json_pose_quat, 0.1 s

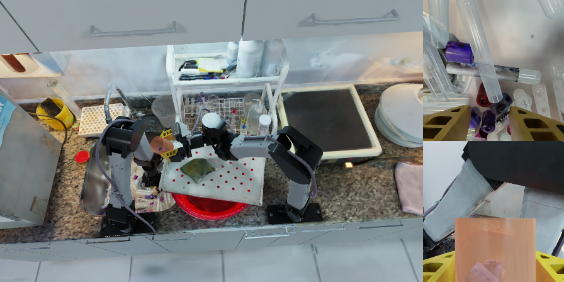R 195 145 235, -17 99 0, 98 17 9, 50. L 205 251 -171, -13 2 -99, -18 -98 0, 30. Camera -197 -5 967, 48 -1 -88, -6 -100 -2
{"right": {"position": [0.195, 0.145, 0.235], "rotation": [0.518, -0.431, -0.562, -0.479], "gripper": 0.050}, "left": {"position": [0.205, 0.251, -0.171], "rotation": [0.006, -0.994, 0.089, 0.068], "gripper": 0.030}}

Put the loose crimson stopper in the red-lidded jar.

{"right": {"gripper": 0.030}, "left": {"position": [0.204, 0.252, -0.171], "rotation": [0.001, -0.987, 0.148, 0.058], "gripper": 0.025}}
